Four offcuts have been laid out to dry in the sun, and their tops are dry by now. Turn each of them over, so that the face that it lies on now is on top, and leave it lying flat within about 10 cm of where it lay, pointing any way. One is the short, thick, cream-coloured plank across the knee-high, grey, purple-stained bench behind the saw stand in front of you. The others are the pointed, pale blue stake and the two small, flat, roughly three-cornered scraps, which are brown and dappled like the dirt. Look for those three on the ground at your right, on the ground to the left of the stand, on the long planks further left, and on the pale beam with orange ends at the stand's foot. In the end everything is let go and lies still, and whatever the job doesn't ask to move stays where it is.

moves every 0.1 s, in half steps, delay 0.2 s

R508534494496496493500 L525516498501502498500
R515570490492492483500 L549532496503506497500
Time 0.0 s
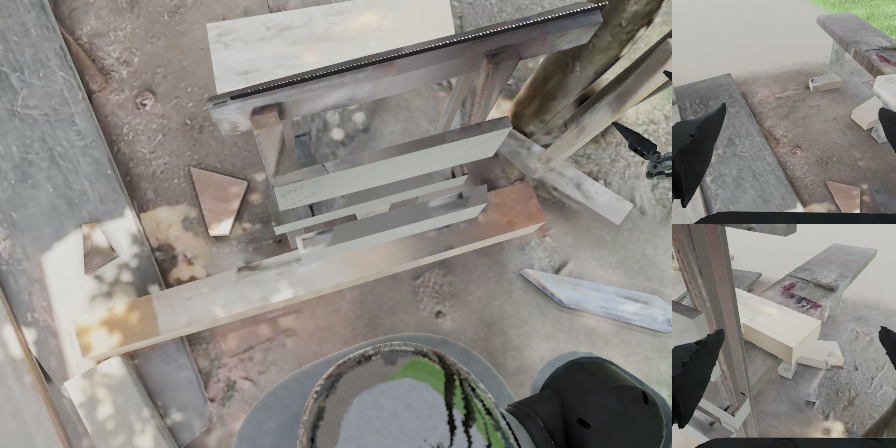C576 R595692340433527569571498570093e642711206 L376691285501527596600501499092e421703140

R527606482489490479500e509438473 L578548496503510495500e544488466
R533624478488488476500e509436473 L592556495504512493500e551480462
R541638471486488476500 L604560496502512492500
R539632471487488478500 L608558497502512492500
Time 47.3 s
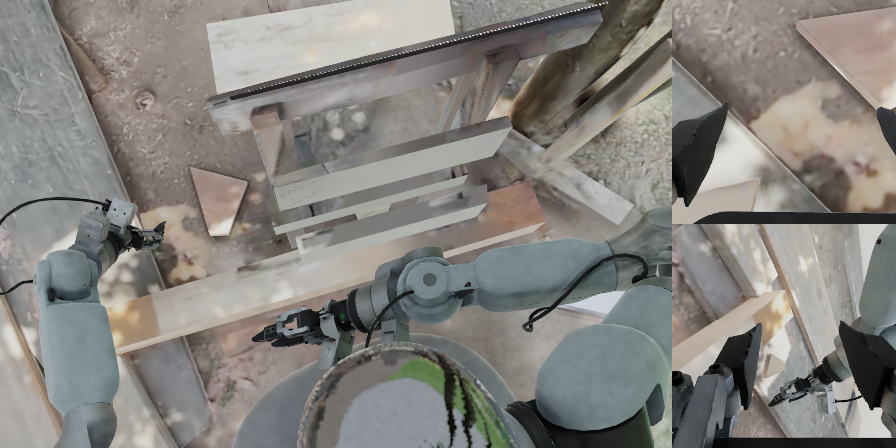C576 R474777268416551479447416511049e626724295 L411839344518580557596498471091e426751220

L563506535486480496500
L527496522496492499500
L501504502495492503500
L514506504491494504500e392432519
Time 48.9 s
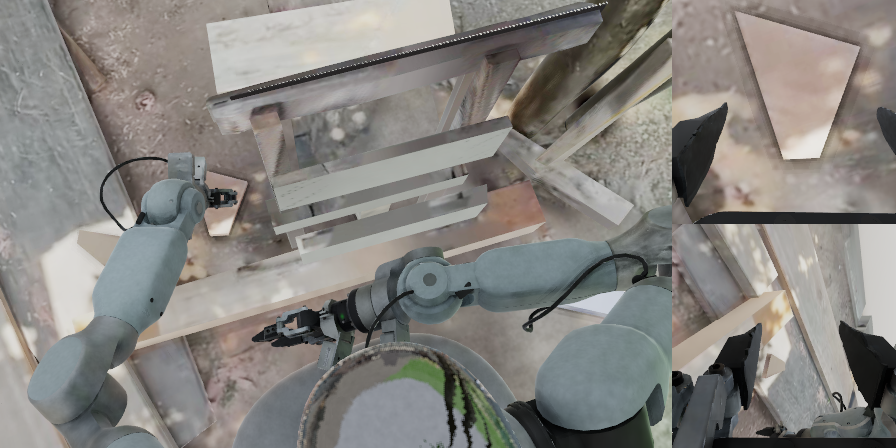C576 R474777268416551479447416511049e626724295 L435846352500594534600500500091e419734248

L499498504
hold
hold
hold
hold
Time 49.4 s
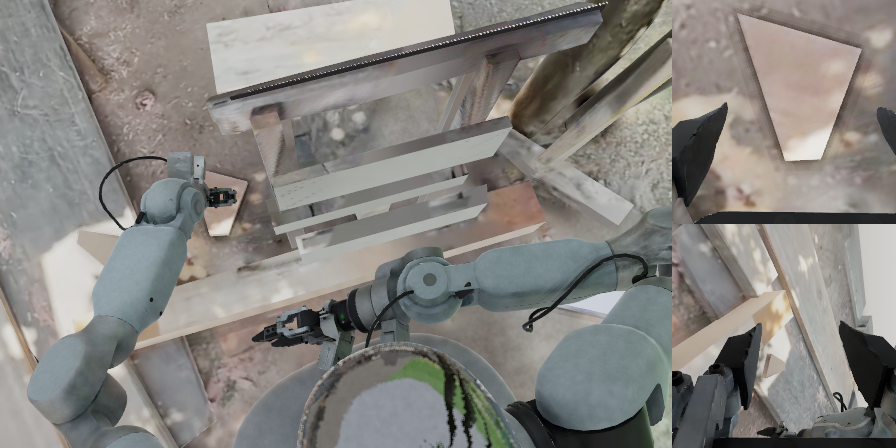C576 R474777268416551479447416511049e626724295 L435846353499594534600501501091e419735247

L505528489
L508554479
L510574453
L508574444498498499500
L509566451e504510491
L508556463e508506502
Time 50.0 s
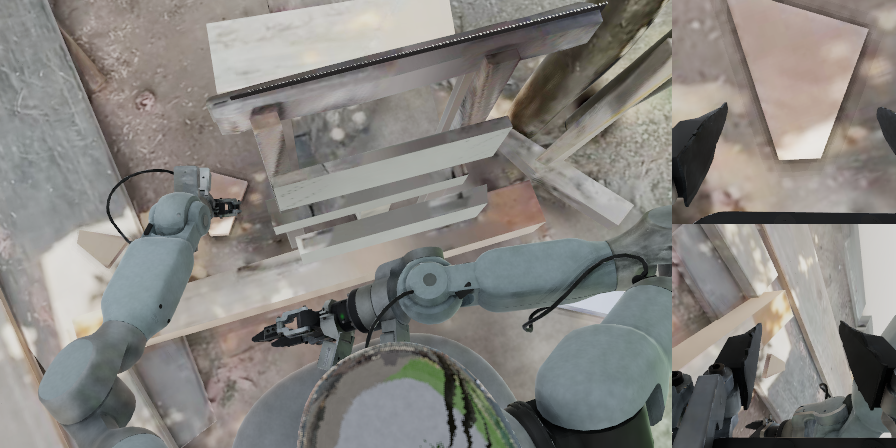C576 R474777268416551479447416511049e626724295 L437858347500594535600500502091e421738247

L502544484
L500542494
L497536497
L494532498
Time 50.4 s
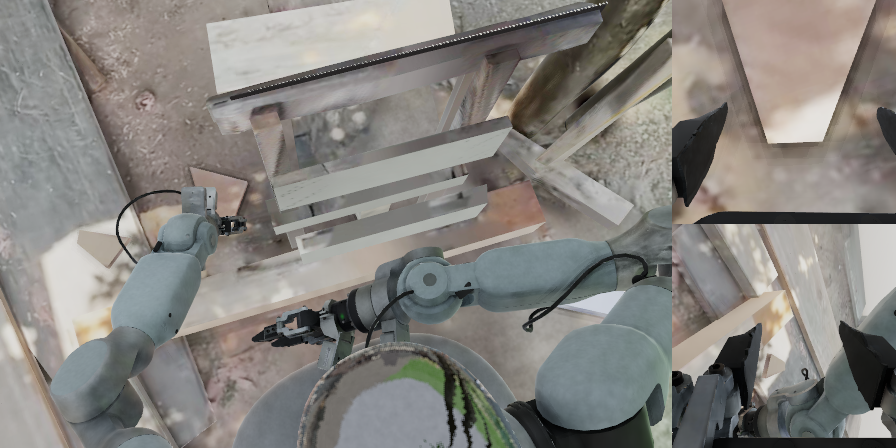C576 R474777268416551479447416511049e626724295 L438867343500594535600499502091e424740247

L496524499
L497522497
L497516497
L497514497e507496512
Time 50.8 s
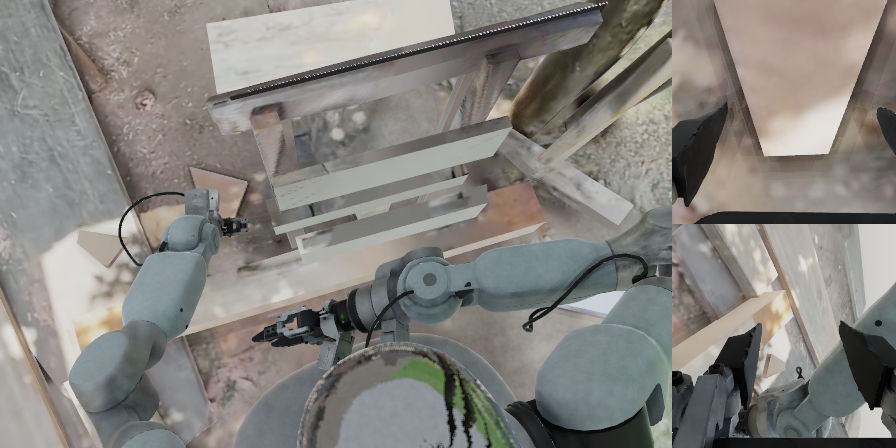C576 R474777268416551479447416511049e626724295 L438872344500594534600500502091e429741250

L499508498499500502460e501494511
L499502498499500502460
L500500500500500500460
L500500500500500500460
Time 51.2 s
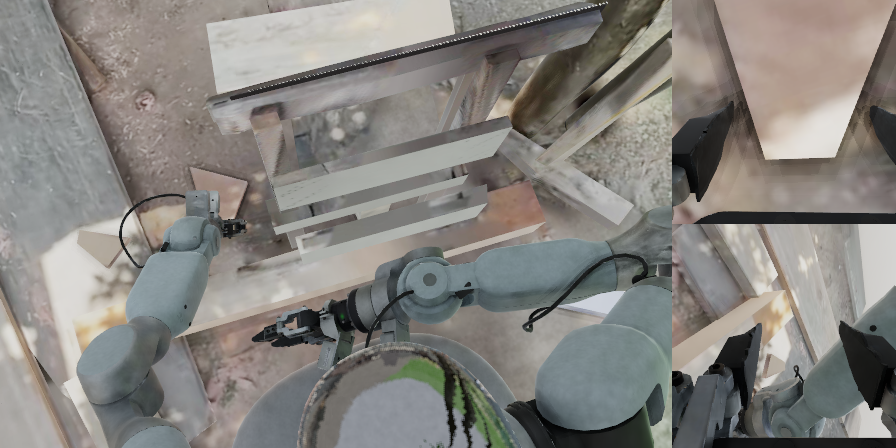C576 R474777268416551479447416511049e626724295 L438874343499594534600500502064e430741251

L499500498500500500460
L501500498500500500460
L501500498500500500460
hold
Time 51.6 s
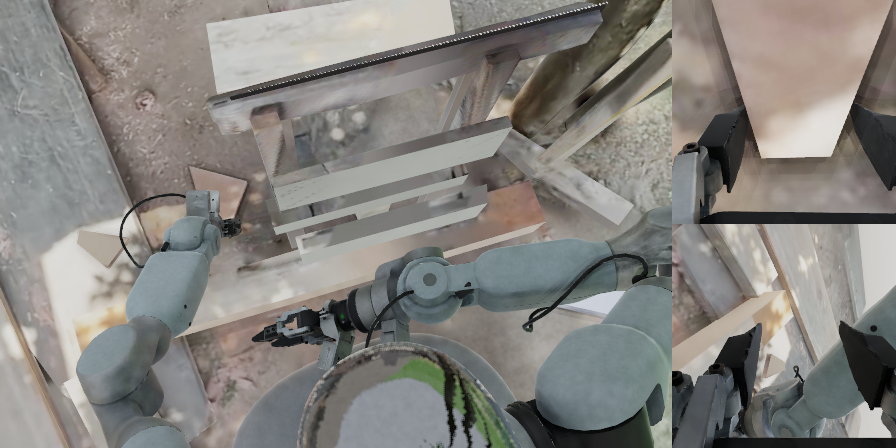C576 R474777268416551479447416511049e626723295 L438873343499594534600500502062e429741251

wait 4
R500498500501498502500 L500490500
R499496498505494503500 L500478500
R500494500511492505500 L503452505
R498492499513490507500 L507428512
R499490498514488510500 L524400519509498496490
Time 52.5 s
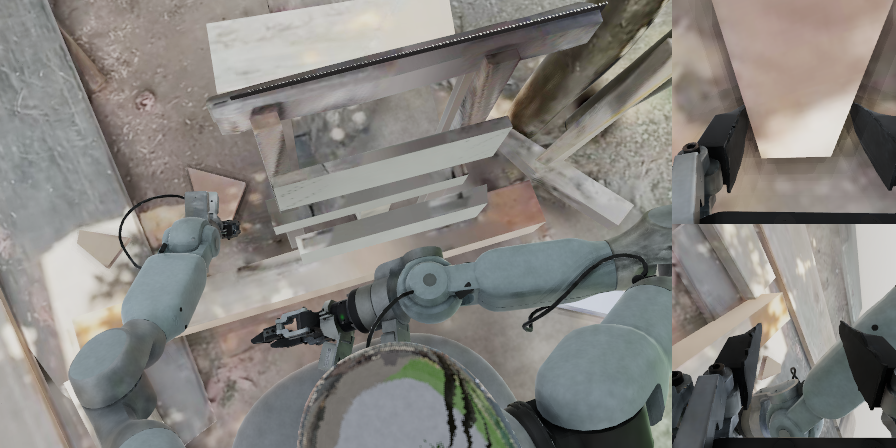C576 R474776268416549478448415506049e626723296 L437870342498594533600501503062e425739248

R500490500516486508500 L540382521516496496490
R502492501518486509500 L552380497520496495490
R501488502520486511500 L558384476524496494490
R504490501520486511500 L555396442524494494490
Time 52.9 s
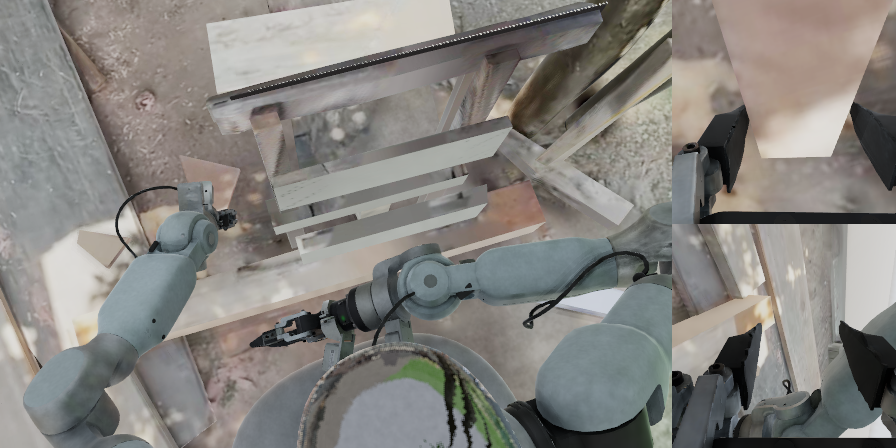C576 R473773267415546475455411491049e627722296 L440848344497591542600500507062e413734238

R503490503520486511500 L555400425523494492490e449476402
R504490501520488511500 L553410408521494491490e457474398
R505490503520488511500e511498490 L547416401520494493490
R506490502520488511500e511498490 L543424391520494495490
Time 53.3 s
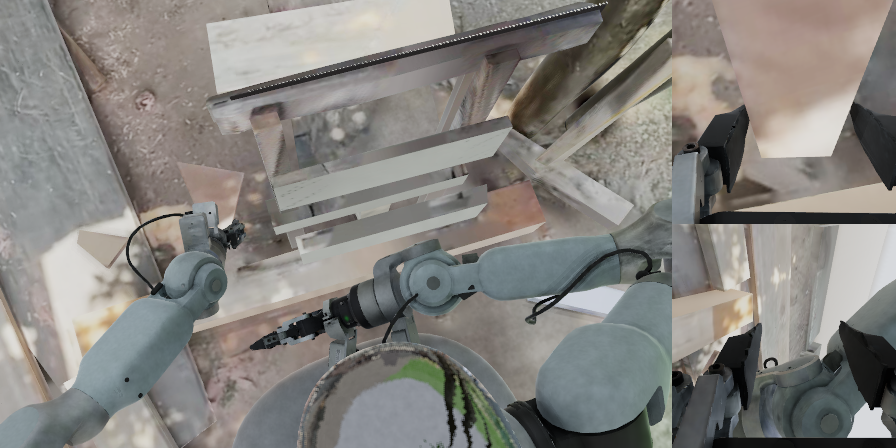C576 R474771268413542473465410474049e627720297 L446829330496583556599496514062e403730219

R503490505519490513500 L539428390520492495490
R505492503520492511500 L539436384519494492490e486466395
R506494502518492511500 L535438383519494492490e490460396
R504490499518492511500 L526438385519492492490
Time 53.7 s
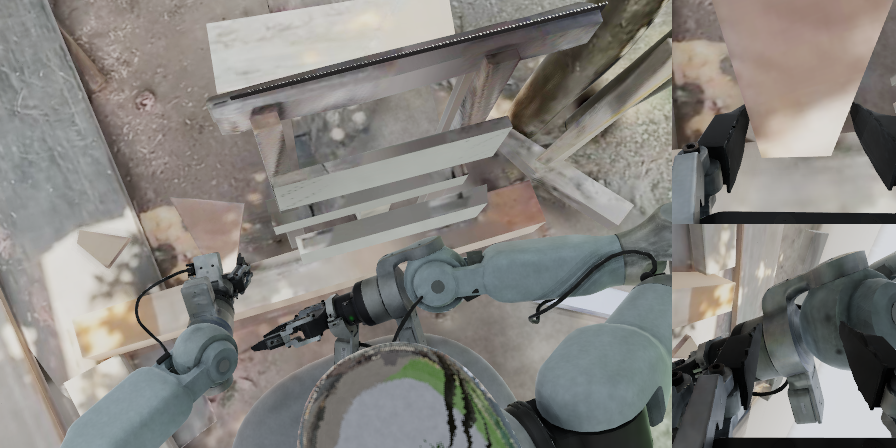C576 R474769268412538473475413458049e629720296 L452815307494574567598490519062e398722199

R504492501520492511500 L528438385519492492490
R503490503520492511500 L527440381520492493490
R503490503520494511500 L525440380520494493490
R503490503518494511500 L521440381519494492490e501444440
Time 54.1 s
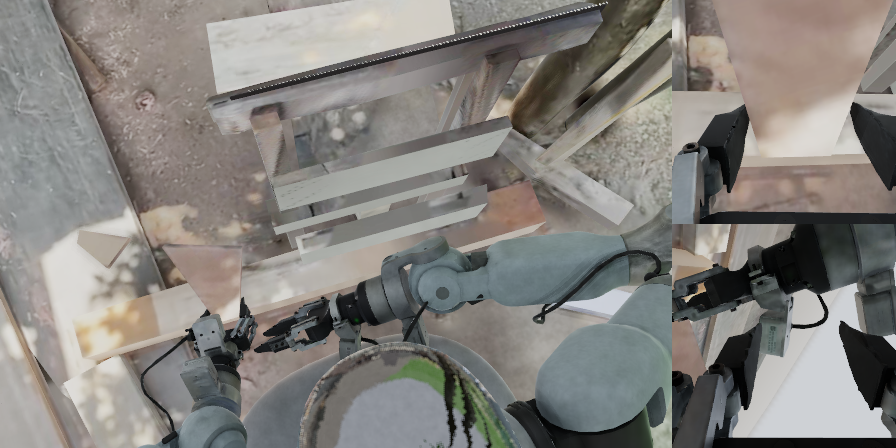C576 R475766268410534472486418445049e630718295 L455802284492563578596483524062e396712182

R502492499516494510500 L520438385519492492490e504450445
R500494500514496508500 L515436394520490493490
R500496500513498507500 L514436400520492493490
R501494498513498507500e507504489 L510460430512496495490
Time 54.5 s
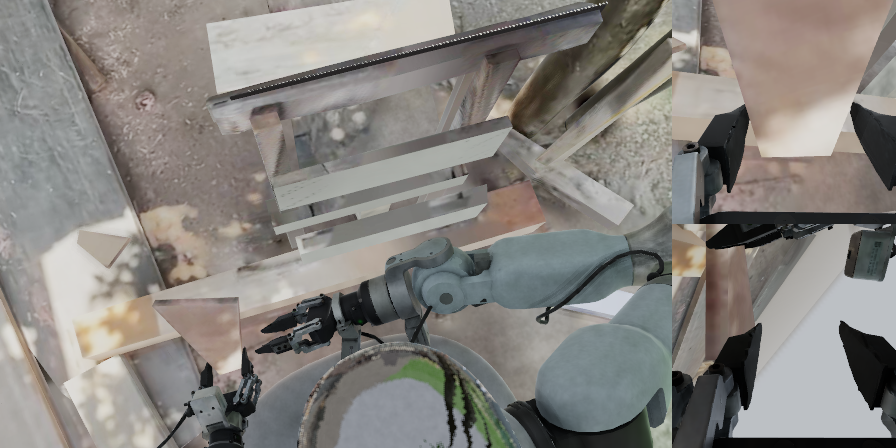C576 R474764268409531473494425434049e631718295 L458788262489549586593475526062e396702172

R503496497509498504500 L506482460503498497490
R502496499 L503490488
L501496498e506496485
L499496502
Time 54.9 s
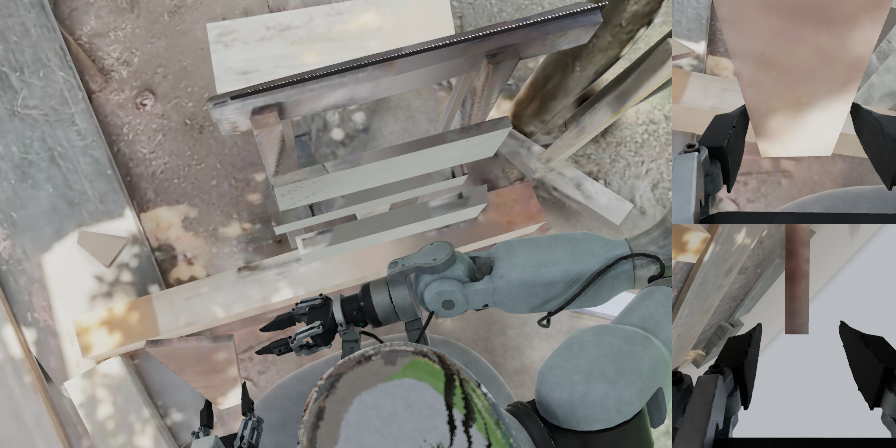C576 R474763268408530474497429430049e631718294 L460782251488545588592471527062e396698169

hold
hold
hold
hold
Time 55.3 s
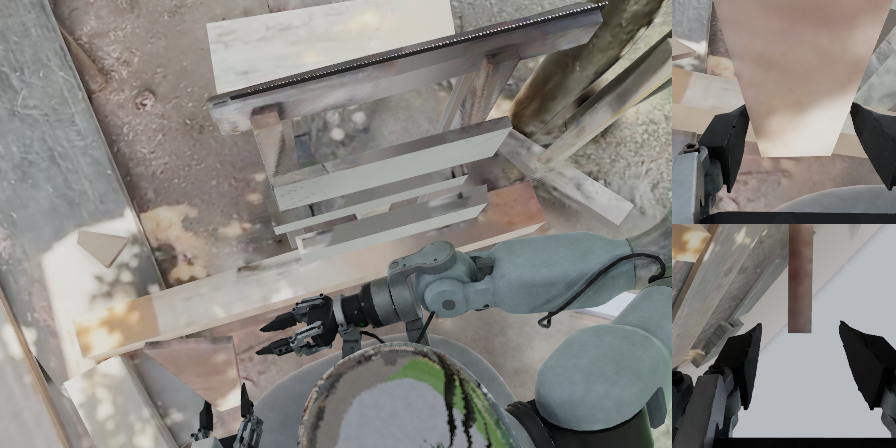C576 R475763268408530474497429430049e631719294 L460782252488545589592471527062e397697167

hold
R481506493
R464512486
R451516481
R447520480
R451520483
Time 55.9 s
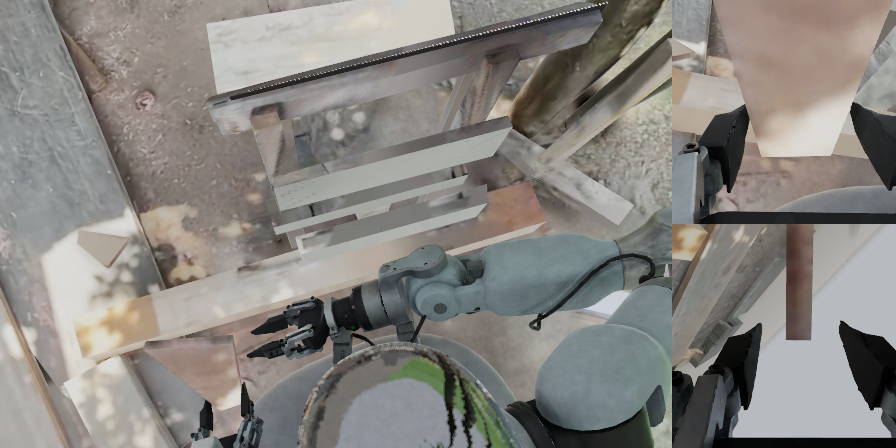C576 R469765267408529475497429429049e626723295 L460782252488545589592471527062e397697167

R458518485
R466516489
R471514490e473532493
R477512492e479526492
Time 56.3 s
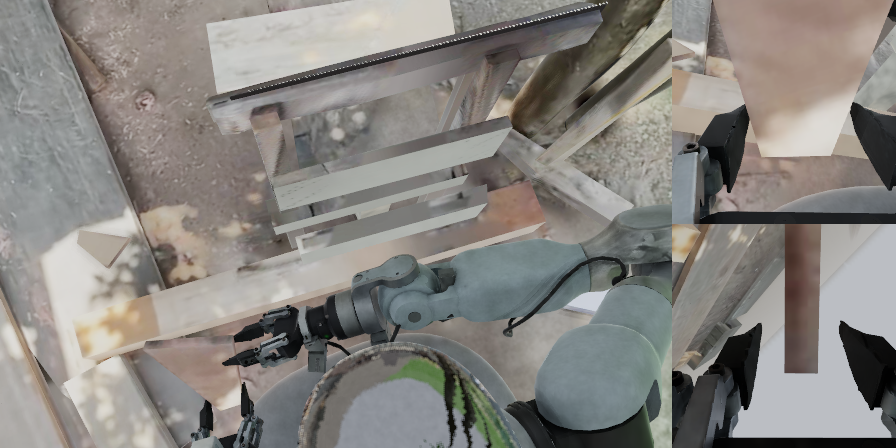C576 R460767264408529474497429429049e618731296 L460782252488545589592471527062e397697167

R479510494
R483508495
R487510494
R491510496
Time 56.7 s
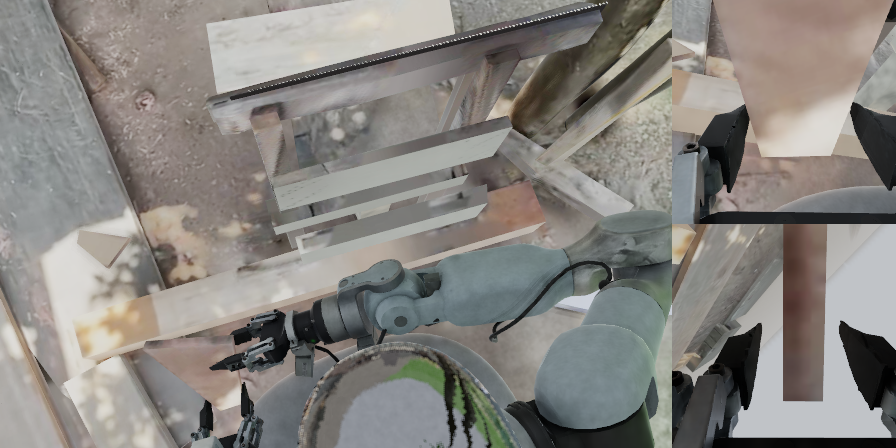C576 R455768262408529474497429429049e614735296 L460782252488545589592471527062e397697167

R493508496
R497506497500498500460
R499504498500498500460
R499504498500500500460
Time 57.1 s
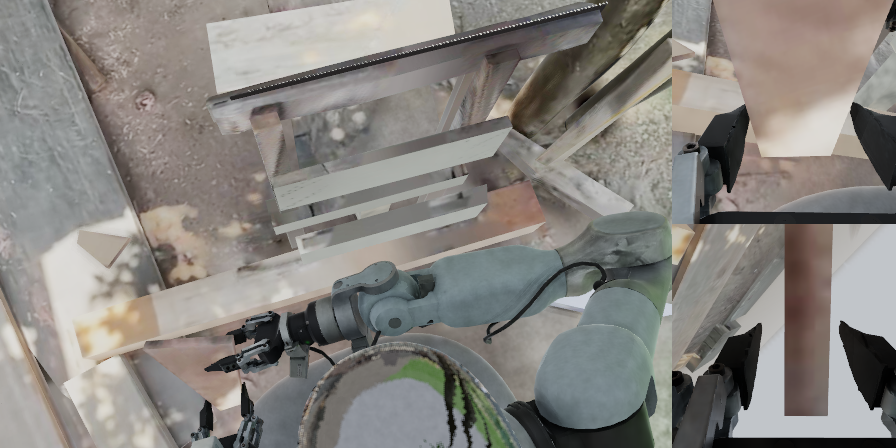C576 R454769262408529474498429429040e613736296 L460782252488545589592471527062e397697167

R498502499501500498479
R500504500501500498480
R500502500500500500480
R500502500500500500480
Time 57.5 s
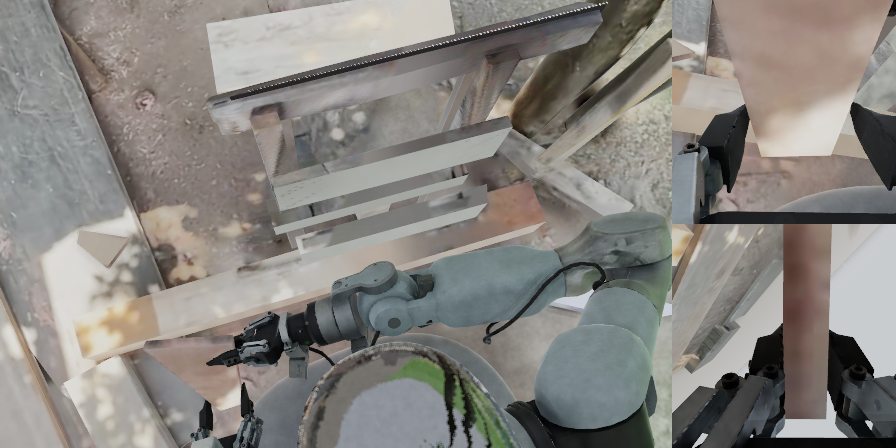C576 R454769262408529474498429430020e613736296 L460782252488545589592471527062e397697167

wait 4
L502500501500500500530
L502500501500500500530
L502500501500500500527
R499494498 L498504499500500500511
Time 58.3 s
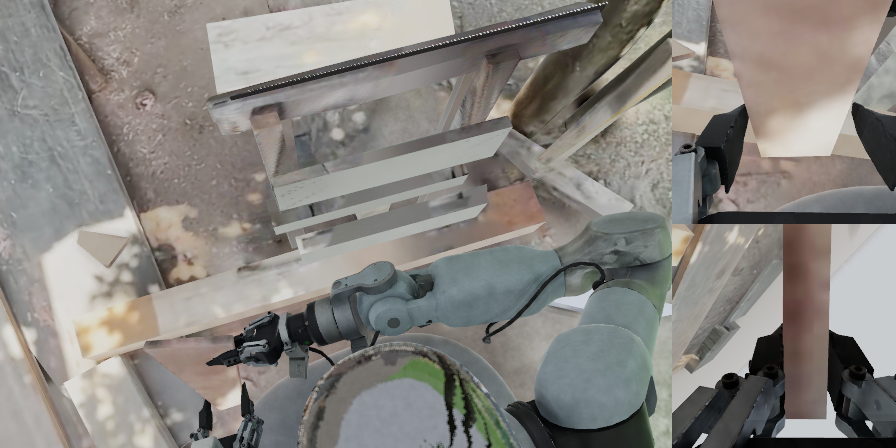C576 R454771262408530474497429429020e612736296 L460782252489544589592471526080e397697167

R499494498
R499494498 L497504497
R499496498
hold
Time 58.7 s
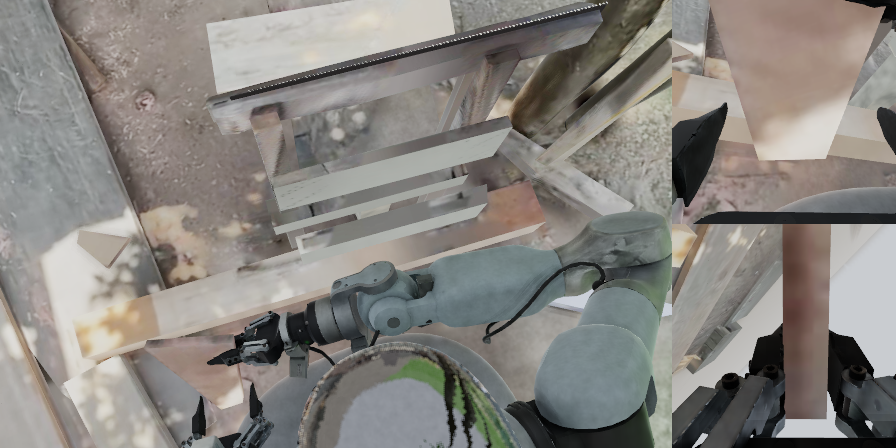C576 R454770262408529474497429429020e612736296 L460782252489544589592471526091e397697167

R499500502492502498490 L501498498
R499502502483506495490 L499494496504500501500
R500506506475510491490 L498488493506498502500
R500508506468510489490 L497488489506498502500
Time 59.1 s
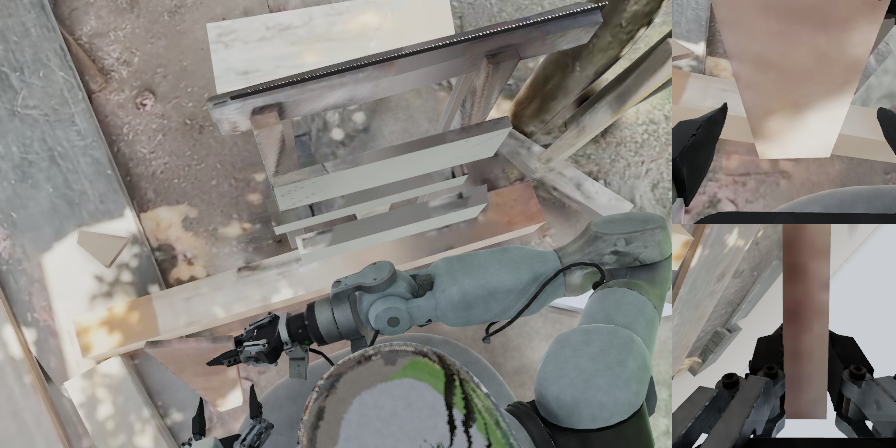C576 R454770262408529473495425434020e613737295 L460781252488544589592471526091e398696164

R500510508462512488490 L497486489508498502500
R501512511460514487490 L492484490508496502500
R502514509450518485490 L488478489509496504500
R502516507442520483490e508522463 L486474490511496505500
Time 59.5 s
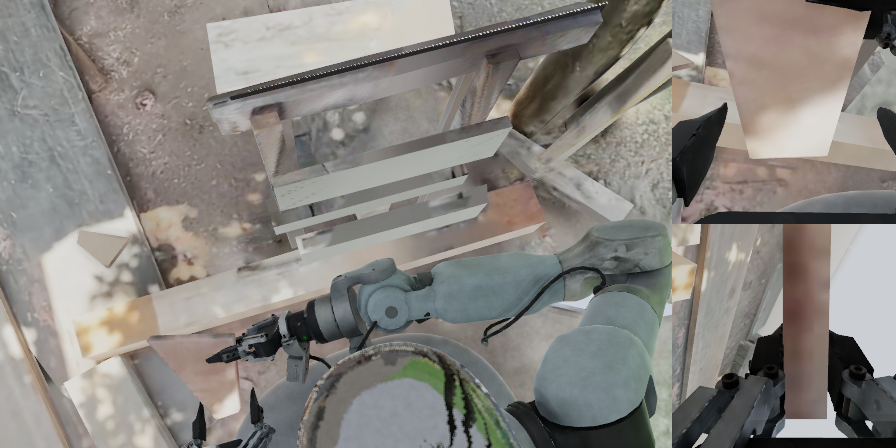C576 R454771262408529473484411458020e613739292 L460778250487539591592470526091e407693152

R503518505437520481490e507524456 L484474492511496505500
R505520505433522480490 L479474492509494506500
R505520503433522480490 L480472499511494507500
R506520500435522481490 L482470504511496505500e605476441
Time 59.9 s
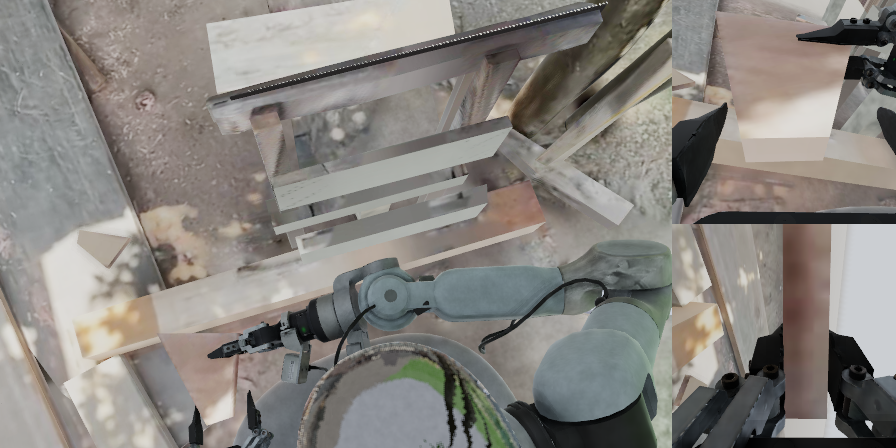C576 R455773263408529473469405507020e615743285 L458773249483531594592470526091e425687135

R507518498435522479490 L478474505511494505500
R507516496433522478490 L479476509511496505500
R506512493433522480490e504522447 L479478515511496505500
R504514491433520480490e503524441 L478480519511496507500
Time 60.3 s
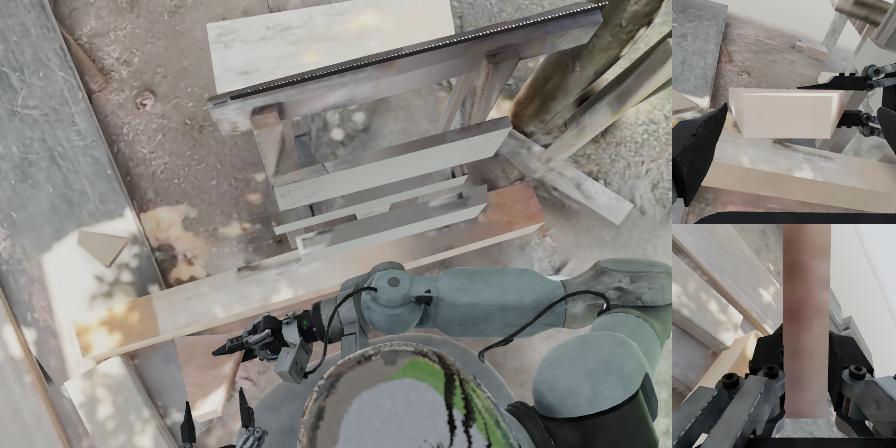C576 R456776262408529474461427556020e616746278 L456767251480521596592469526091e441685126

R504512491433522480490 L482482522511496505500
R506510491435522481490 L484486523511496505500e559528487
R506506487446516486490 L485492519509496504500e563528488
R503502488456514488490 L486498515507496504500
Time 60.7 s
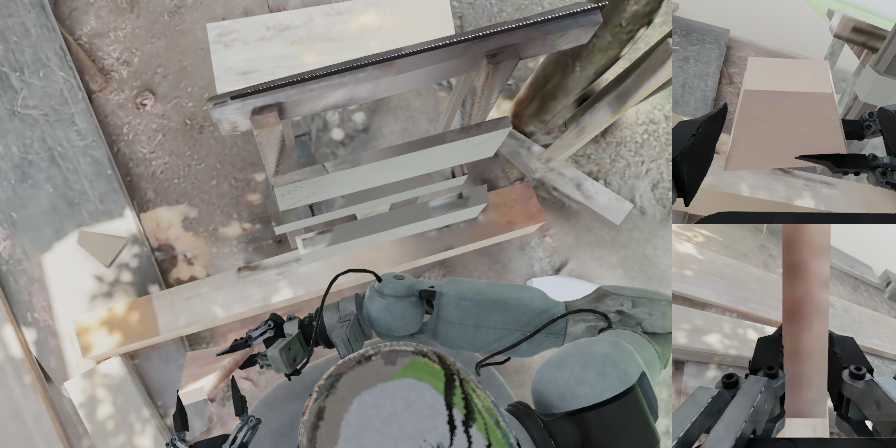C576 R457778260408529474465470589020e616749269 L454763257477512597592470526091e450690123

R503502495477508492490 L490500506503498503460
R501500496494502498490e498504483 L496502499499500502460e515498498
Re499504489 L497502495499500502460e513494497
L503500497499502502460
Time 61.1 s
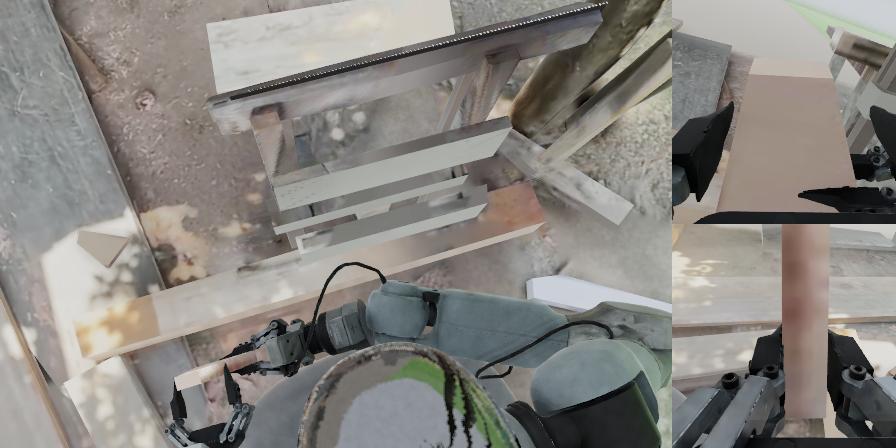C576 R458779259408529474470489595020e616750264 L451762259474509596591470527065e457694122

L503500497499502502460
L503500497498502501460
hold
hold
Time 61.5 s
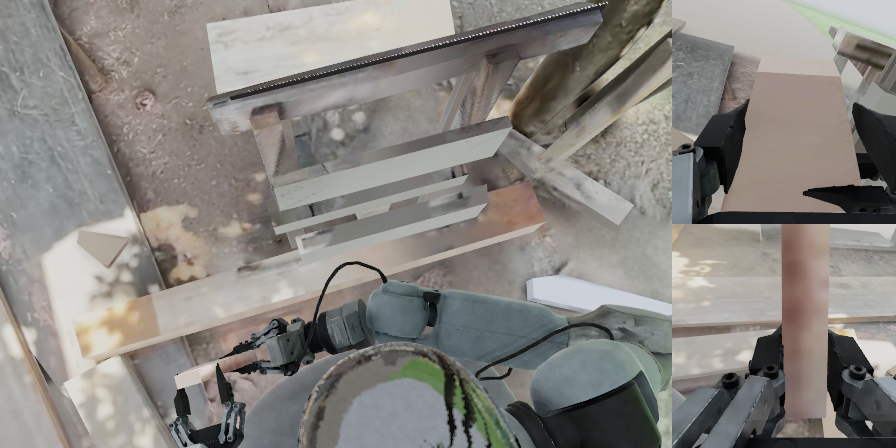C576 R458779259408529474470489595020e616751263 L451762259474509596591470527065e458694122

hold
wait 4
R500498500500500500532
R500498500500500500532
R500500500500500500528 L496498499
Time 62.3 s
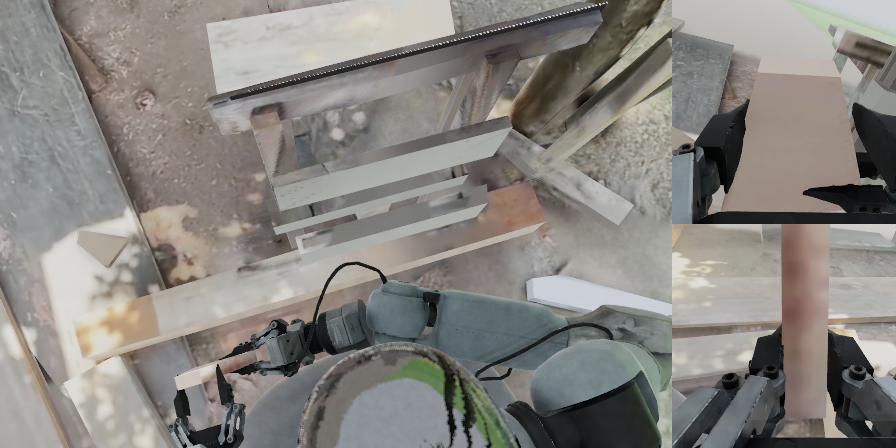C576 R458779259408529474470489595023e616751263 L452762258475509596592471526064e458693122

R503504503501500498512 L490498499
R503504503 L492498500
R501504502 L494496500
L496498501
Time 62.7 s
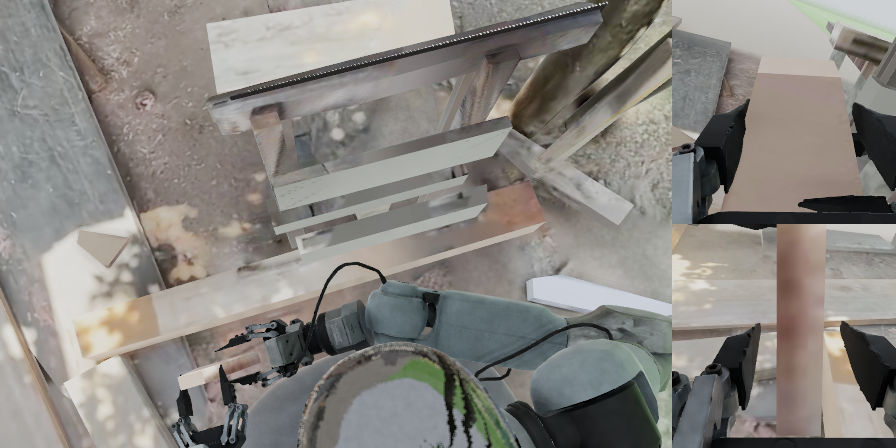C576 R457778258408529474470489595051e616751263 L452763258475510596592471526064e458693122

hold
R529494508
R558484517
R588474525 Le536500495
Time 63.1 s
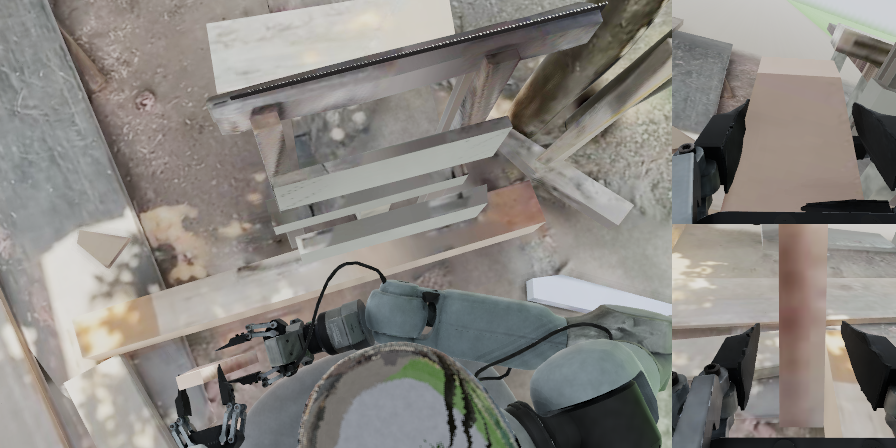C576 R459778259408529474470490595051e620748263 L452762258475510596592471527064e460693122

R602464529 Le549500494
R592470526 L492512506499502489490
R575474520e561434489 L485520517499506479490
R541486509e531468485 L482524528499508471490e480520507
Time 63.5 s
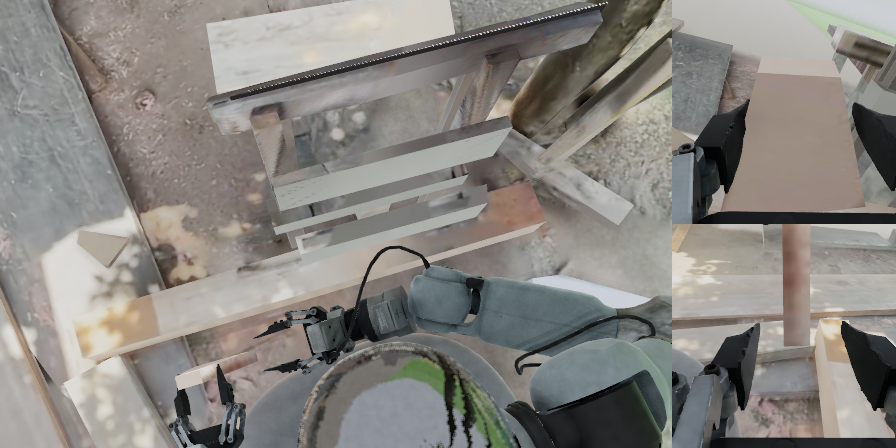C576 R478772265408529474470490595051e633737264 L451763259475511596591468527064e461694122

R512494503 L479528534498508467490e497524505
L471528538498506462490
L470532542498506460490
L470536550497506456490e468542520
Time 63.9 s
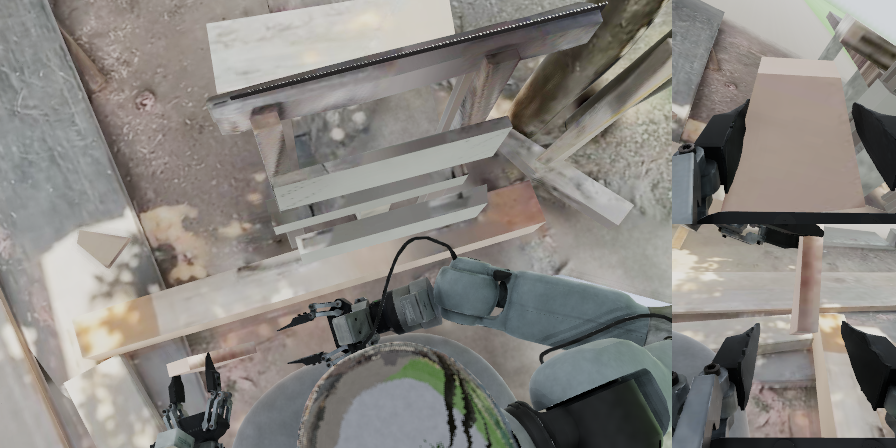C576 R483771266408529474470489595051e638731263 L446770265483519597581447525064e452698124

L467542555494504451490e475548522
L463542563491500448490
L463546569490498446490
L461552579488492443490
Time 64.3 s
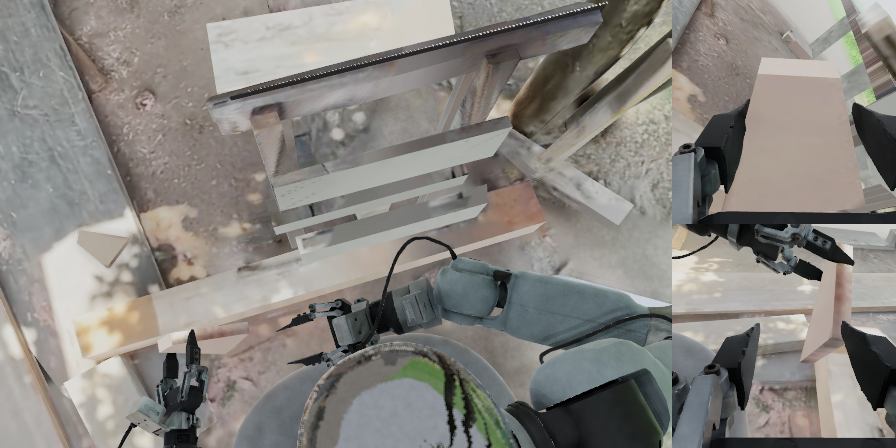C576 R483770266408529474470489595051e638731263 L439782276493531595557423529064e442708131

L457558586484490442490
L463564594480486441490
L462566598478482441490
L471568602478476442490
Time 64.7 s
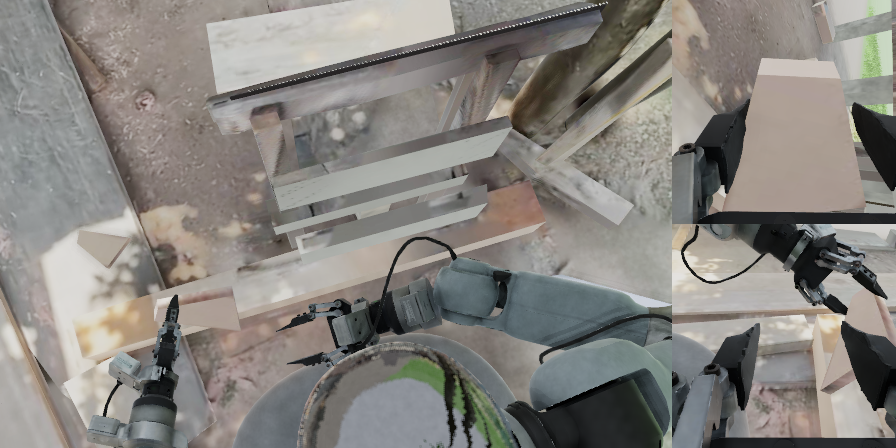C576 R483770266408529474470489595051e638731263 L431797291502547588520414546064e434724144

L469570603477472446490e516614614
L479574604474470450490e525610626
L480578606471466453490
L487580606469462459490
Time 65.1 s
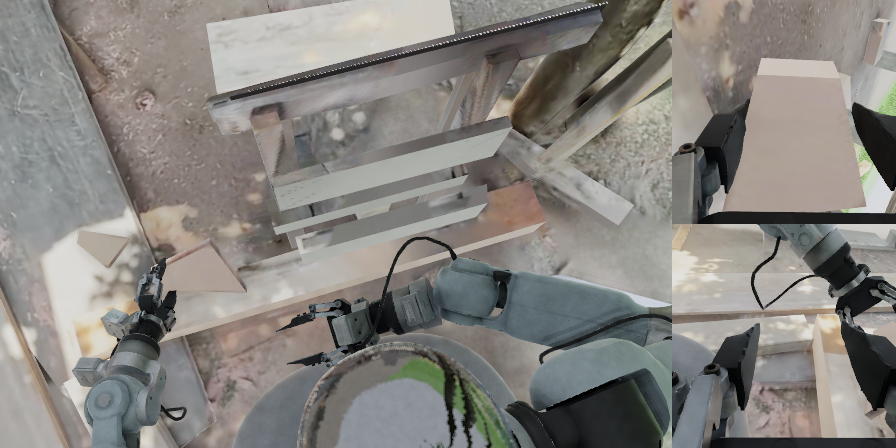C576 R483770266408529474470489595051e638731263 L425815309508565575478427565064e433744166

L491584603468458463490
L502588596467456469490
L508590589465456474490
L516590581466454481490
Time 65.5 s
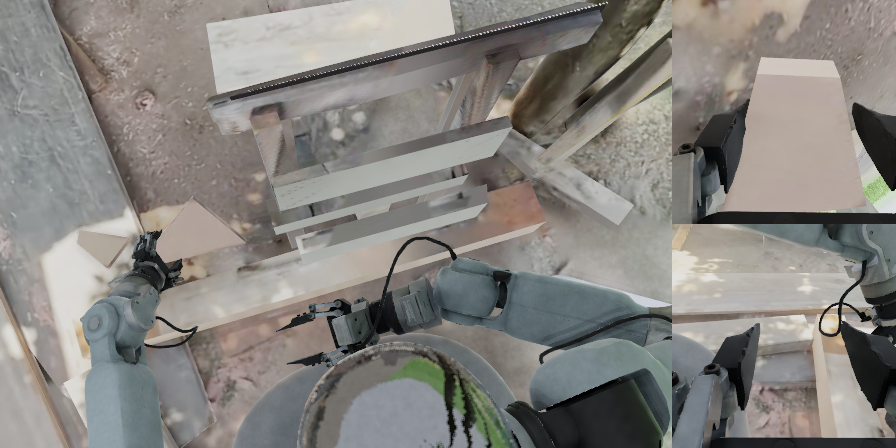C576 R483770266408529474470489595051e638731263 L421834326507582557443457570064e438757197

L518592573464454486490
L528586559469460492490
L527578548476466498490
L528568534485478500490
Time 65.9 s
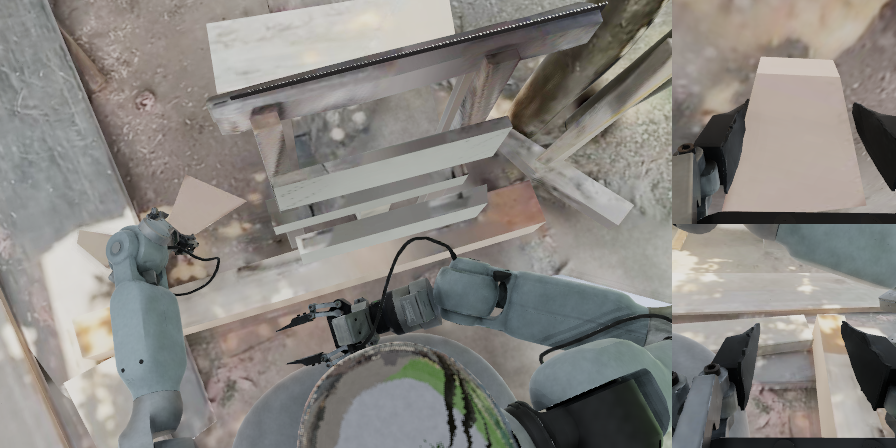C576 R483770266408529474470489595051e638731263 L422851338500594533419480556065e444759226

L530558529492488498490
L522548518497494497490
L523540516
L523534516
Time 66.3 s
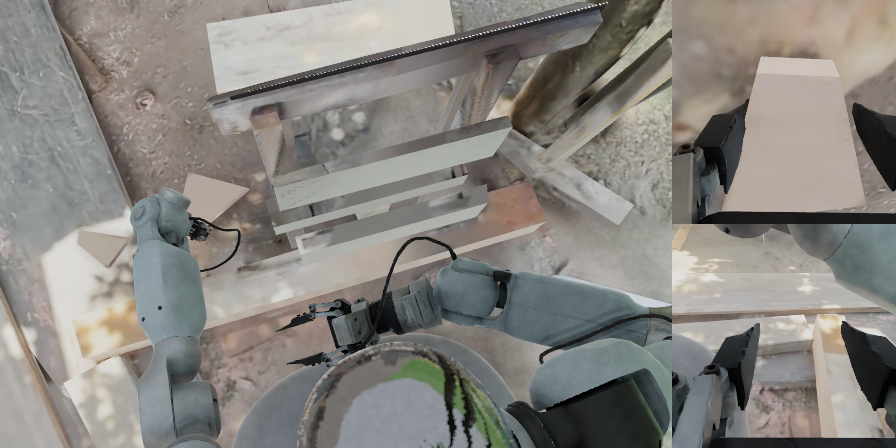C576 R483770266408529474470489595051e638731263 L423863341496597524414485548065e449755243

L525528517
L524518521
L524516519
L524512521506500500490e501494511
